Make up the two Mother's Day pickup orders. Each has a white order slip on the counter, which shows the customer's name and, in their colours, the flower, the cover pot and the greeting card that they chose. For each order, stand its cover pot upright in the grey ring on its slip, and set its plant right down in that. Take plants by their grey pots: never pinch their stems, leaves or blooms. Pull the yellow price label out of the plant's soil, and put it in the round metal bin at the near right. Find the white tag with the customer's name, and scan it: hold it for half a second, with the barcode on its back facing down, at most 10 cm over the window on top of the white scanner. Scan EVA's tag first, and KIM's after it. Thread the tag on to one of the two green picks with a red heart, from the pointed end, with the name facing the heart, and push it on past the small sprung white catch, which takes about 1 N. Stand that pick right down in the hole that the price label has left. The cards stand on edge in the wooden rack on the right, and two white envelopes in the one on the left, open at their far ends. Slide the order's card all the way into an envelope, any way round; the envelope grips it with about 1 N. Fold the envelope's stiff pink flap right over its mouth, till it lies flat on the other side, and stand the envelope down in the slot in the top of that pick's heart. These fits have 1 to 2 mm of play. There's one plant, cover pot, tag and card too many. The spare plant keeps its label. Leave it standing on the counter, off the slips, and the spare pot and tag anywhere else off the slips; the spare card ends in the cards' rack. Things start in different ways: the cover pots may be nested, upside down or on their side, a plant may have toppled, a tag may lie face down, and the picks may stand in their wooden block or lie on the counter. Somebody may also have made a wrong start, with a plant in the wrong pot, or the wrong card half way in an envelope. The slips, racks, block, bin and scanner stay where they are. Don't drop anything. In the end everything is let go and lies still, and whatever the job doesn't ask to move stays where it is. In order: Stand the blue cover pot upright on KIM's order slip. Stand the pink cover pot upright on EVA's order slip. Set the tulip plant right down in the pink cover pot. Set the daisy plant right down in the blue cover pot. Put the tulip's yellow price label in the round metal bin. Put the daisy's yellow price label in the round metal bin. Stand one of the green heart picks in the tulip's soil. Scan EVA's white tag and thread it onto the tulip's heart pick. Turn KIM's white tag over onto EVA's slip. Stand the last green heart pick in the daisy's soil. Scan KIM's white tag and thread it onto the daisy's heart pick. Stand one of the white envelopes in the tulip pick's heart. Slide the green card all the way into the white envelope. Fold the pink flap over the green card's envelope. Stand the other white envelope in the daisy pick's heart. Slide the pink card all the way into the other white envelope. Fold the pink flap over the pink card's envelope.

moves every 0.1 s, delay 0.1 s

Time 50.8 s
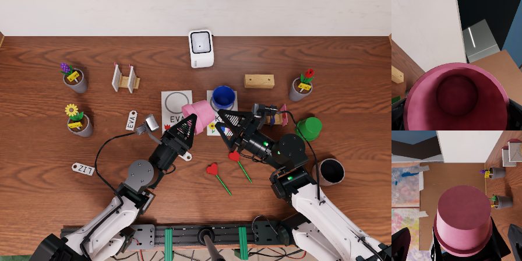C571 R519662315419505558504600496086 L503662316559486580517406471083

R523490516504500484505
R528503519499501480505
R536507523498502477500 L498501509498499505490
R538504524500501477500 L496501518496499511490
R526503517503499483500 L497494515498500509490
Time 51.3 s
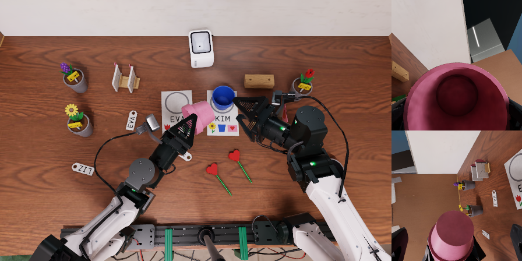C571 R532662322426529561527595487091 L503665318558493581521405476083

R520504514504499486500 L500492510500503507490
R520509512501500487500 L503500507498504508490
R525511515498502486500 L503509509496504510490
R527510517498502486500 L503510510496503510490
R534511520499503484500 L502511514495503512490
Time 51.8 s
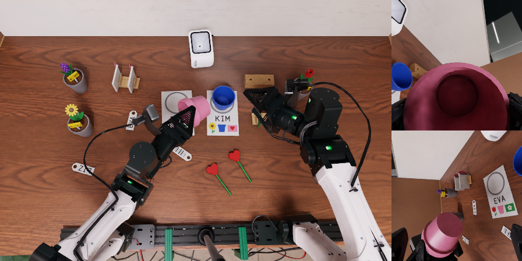C571 R540661327432541561543589488091 L501668323557506582534408483083

R540514524498503481500 L501515517493503514490
R537515521498503482500 L501510515495503512490
R538516522499503481500 L501509515495504512490
R541518522498503480500 L500511516494504513490
R540518521498504482500 L500511516495503512490
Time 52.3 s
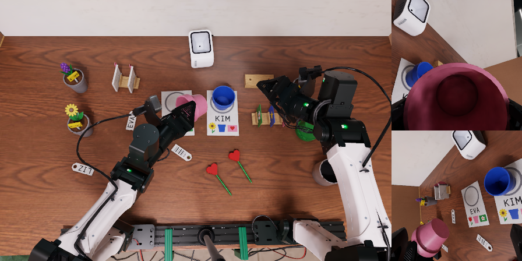C571 R552662334443555561559579484091 L499674329554527580551414494083

R542522522497504481500 L499511517495503512490
R544524521496504481500 L497514519494502514490
R542524520495504482500 L497513519495501513490
R543526519495504481500 L497513520495502513490
R545527519495504480500 L495515521494501514490
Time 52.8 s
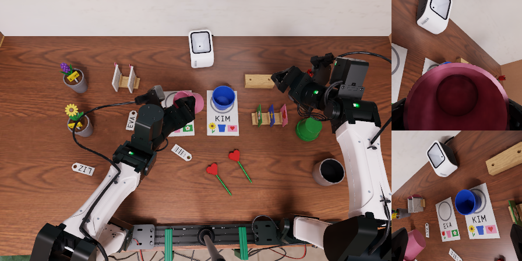C571 R566666342458566562574565481091 L498680335549545575566425502083

R544527517495504481500 L494514521495501513490
R544530517494505481500 L494514522495500513490
R545531517494505481500 L493516523494500514490
R544531516494505482500 L493515523494500513490
R545534516493505481500 L492516523494500514490
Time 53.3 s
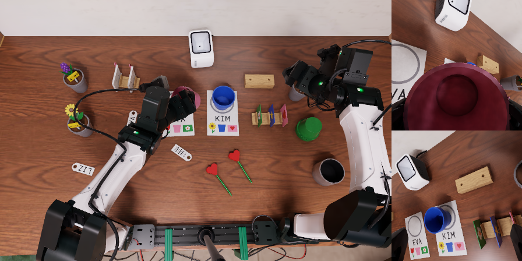C571 R577671350473573562585549478091 L497686341542559569577437507083

R545535517493506480500 L491517523494499515490
R542533515494506482500 L492516522495499514490
R538540510492505482500 L493517521495500514490
R535545507491505482500 L494517520494500514490
R532549505490504482500 L496517519494500514490
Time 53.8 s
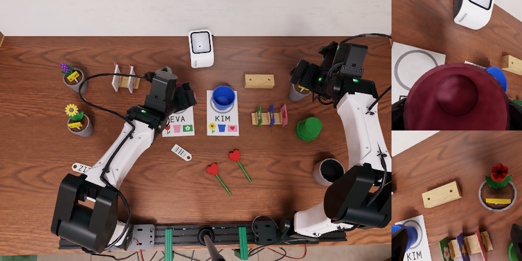C571 R590681357494579560593527474091 L495693348529574561588454513083

R530555504490506481500 L495519520493500516490
R529560503490507480500 L494520521492500517490
R523558497488506484500 L494517519494499514490
R516553496489505489500 L494519518494500515490
R513544500493504494500 L494521518492500518490
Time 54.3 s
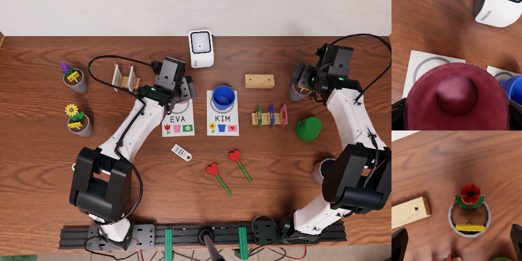C571 R599693363514579559595507468091 L492698355514584552595474517083

R509537498493503496500 L495528517491500521490
R505535491491502498500 L496533514491500522490
R504531489492502499500 L496533507494500516490
R503528489492501499500 L496529503498499509490
R503528489492501499500 L496525500499499505490
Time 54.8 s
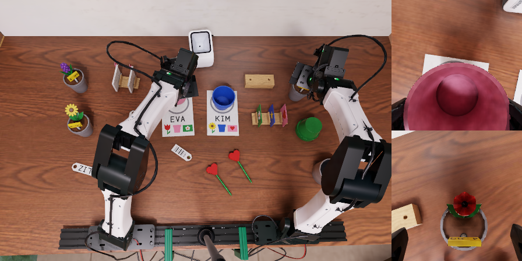C571 R601696366518578560594504467091 L491707360495591542598497517083

R503528489492501499500 L497525498499499503490
R502525490493501500500 L497529493497499503490
R502516493495501500500 L497529493496499503490
R501506497 L497528493496499503490
R501501498 L498528494497500503490
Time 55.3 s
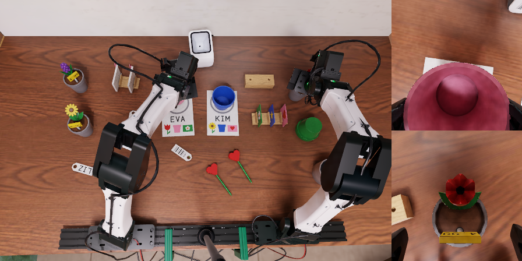C571 R602703364518582555594501466091 L490710360494590544598498518083

L497529493497500503490
L497528492496500503490
L497524492496499503490
L498521494496499503490
L499519495497499502490
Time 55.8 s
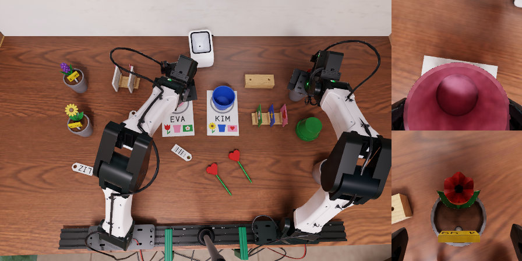C571 R602703363519582554594501466091 L490714360494590544598498517083

L499519495497499502490
L499518495497499502490
L499516494497499502490
L499510496
L500503499
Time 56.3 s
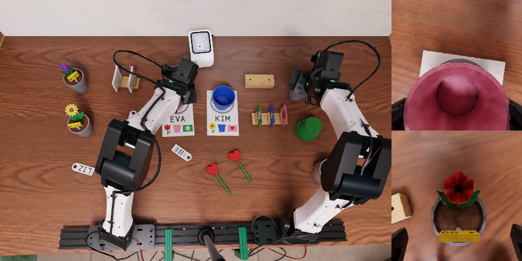C571 R602703363519582554594501466091 L489718359492591541598501517083

hold
hold
L501499503501499499490
L502499505503499499490
L502499504
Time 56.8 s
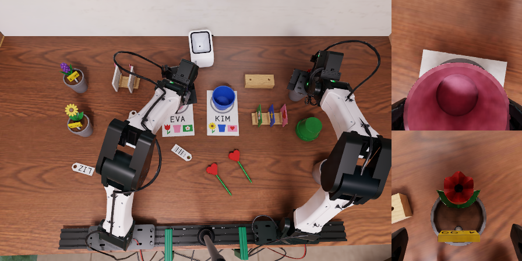C571 R602703363519582554594501466091 L490718359492590542598500518083

hold
L500502499
L500501499
hold
R502509504 L500501499500501500514
R503516506501500500500 L499500500500500500510
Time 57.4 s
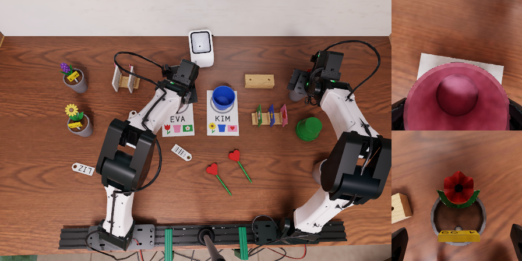C571 R602703363519582554594501466091 L490718360492590544598500519083

R504522508 L499499500500500500509
R502518504
R502514504
R502510506
R502511506502500499500
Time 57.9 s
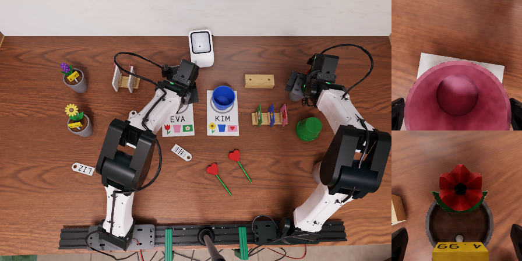C571 R602709365519582554594501466091 L490718360492590544598500519091

R502512505
R502511504
R502511504
R502510505
R501508504
